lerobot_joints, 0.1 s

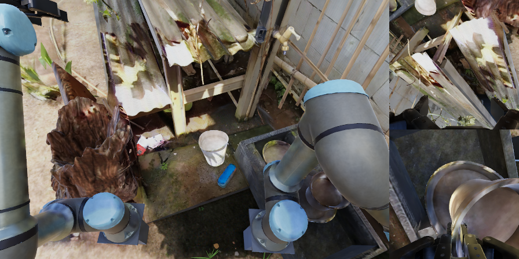R joints -4 -92 137 -125 -78 -97, 168 -631 341, 22 17 -96, -7 99 15, 13. L joints 97 -116 82 -99 -112 3, 374 386 956, 67 -29 -68, 16 96 -24, 88. Camera -163 -15 1269, 55 4 -83, 5 -100 -1
{"right_j1.pos": -3.8, "right_j2.pos": -91.6, "right_j3.pos": 136.8, "right_j4.pos": -125.4, "right_j5.pos": -78.3, "right_j6.pos": -97.0, "right_grip.pos": 15, "left_j1.pos": 96.8, "left_j2.pos": -116.1, "left_j3.pos": 81.8, "left_j4.pos": -99.0, "left_j5.pos": -111.8, "left_j6.pos": 2.8, "left_grip.pos": 100}

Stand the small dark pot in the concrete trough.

{"right_j1.pos": -4.4, "right_j2.pos": -91.4, "right_j3.pos": 136.8, "right_j4.pos": -125.4, "right_j5.pos": -78.4, "right_j6.pos": -98.0, "right_grip.pos": 0, "left_j1.pos": 96.8, "left_j2.pos": -116.1, "left_j3.pos": 81.8, "left_j4.pos": -99.0, "left_j5.pos": -111.8, "left_j6.pos": 2.8, "left_grip.pos": 100}
